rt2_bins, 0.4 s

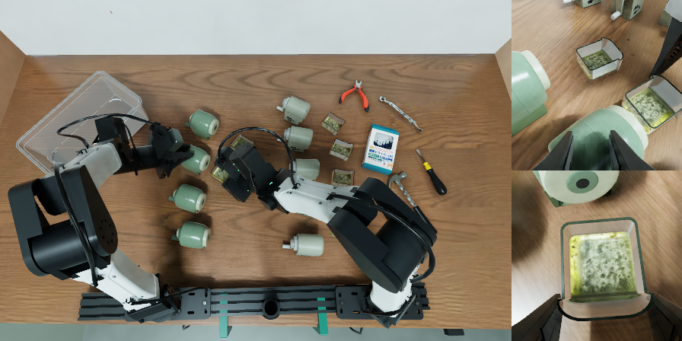R 321 107 36, 36 53 -77, 81 -58 -2, 54. L 375 221 90, 37 -78 -51, -90 -44 1, 24. Camera 57 31 795, 35 1 -94, 0 -100 -1

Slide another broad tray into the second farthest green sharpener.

0 128 128 128 128 128 128 137 128 128 128 128 128 128 187
